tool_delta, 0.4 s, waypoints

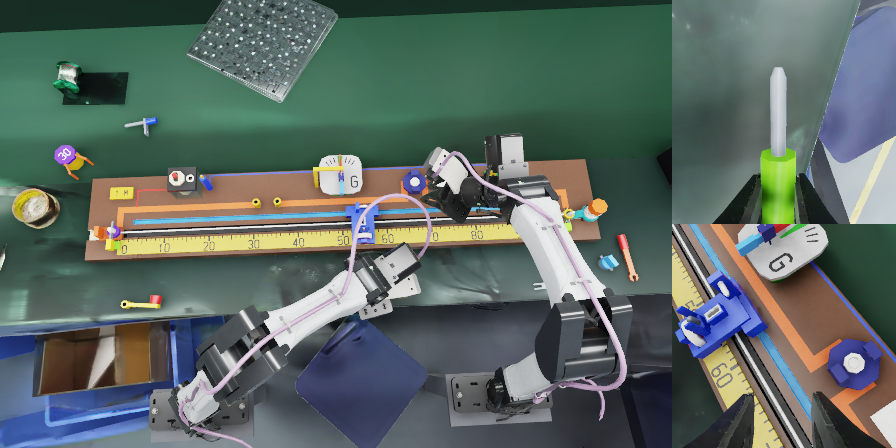R 187 922 324, -63 74 24, 49 14 86, 27. L 74 1036 133, 11 99 2, 26 -1 -97, 13. Camera 1084, 0 96 27, 100 0 0

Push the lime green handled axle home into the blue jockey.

R500500500500500500501 L503491484511502460487
